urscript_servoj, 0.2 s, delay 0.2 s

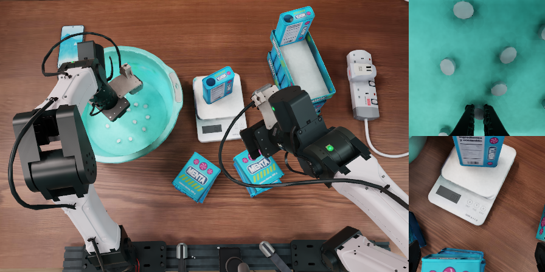R joints 33 71 55 -38 0 1, 279 -72 180, 49 32 -81, 53 -85 -1, 88. L joints 7 118 78 -46 4 53, 385 290 19, 8 -7 -99, -71 -71 0, 6. Camera 25 43 903, 30 1 -95, -1 -100 -2
servoj([0.5815, 1.2404, 0.9645, -0.6589, 0.0004, 0.0145]) # right
rq_move(2) # right
servoj([0.1222, 2.0635, 1.3639, -0.8021, 0.0631, 0.9191]) # left
rq_move(236) # left

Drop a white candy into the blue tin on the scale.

rq_move(0) # right
servoj([0.0798, 1.9477, 1.4700, -0.9653, 0.0906, 0.8332]) # left
rq_move(255) # left
